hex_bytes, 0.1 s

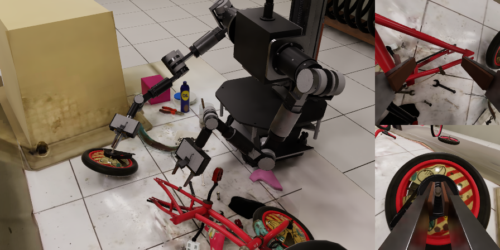R -376 1211 1582, -38 46 -80, -92 -15 36, 9. L -32 1125 1242, -44 89 -13, -62 -19 76, 73. Camera 1373, 0 56 83, 100 0 0

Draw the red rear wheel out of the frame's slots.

80080080080080080052280D8497F8800800800011
